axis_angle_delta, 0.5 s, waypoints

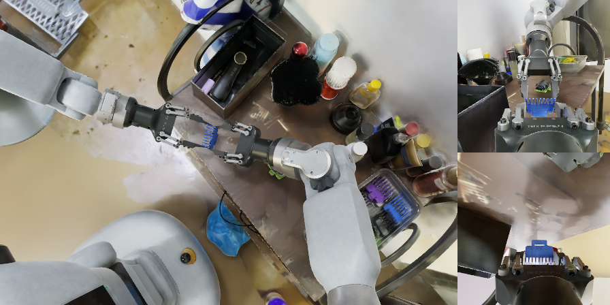R 399 186 46, -45 69 -56, -77 -62 -14, 50. L 385 200 58, 64 -74 -23, -77 -62 -14, 50. Camera 306 -6 962, 11 15 -98, 82 -57 0

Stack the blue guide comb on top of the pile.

right position: 0.0 0.0 -0.1; rotation: -0.95 0.20 -0.23 0.1; gripper: 3.8
left position: 0.0 0.0 0.1; rotation: 0.12 -0.14 -0.98 0.2; gripper: 6.2
